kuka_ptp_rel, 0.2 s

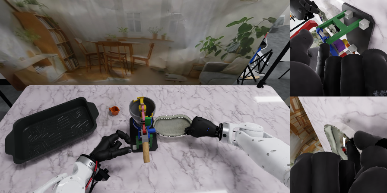R joints 118 46 -139 -56 -114 -13 -60, 491 -234 41, 31 18 -93, -39 -87 -30, 2, tips -8 -141 181, 5 -150 183, -24 -135 99, -2 -129 88, 10 -129 84. L joints 97 -46 -48 -107 2 3 20, 368 47 135, 10 -99 -2, 93 10 -36, 20, tips -12 142 196, 0 163 186, -23 135 90, -9 132 79, 7 126 76. Camera 96 -11 705, 68 0 -73, 0 -100 1

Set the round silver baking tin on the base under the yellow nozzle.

R: PTP_REL {A1 -0.58, A2 0.51, A3 -0.02, A4 -1.02, A5 0.03, A6 0.19, A7 1.31}
R: GRIP(0.0)
L: GRIP(23.5)
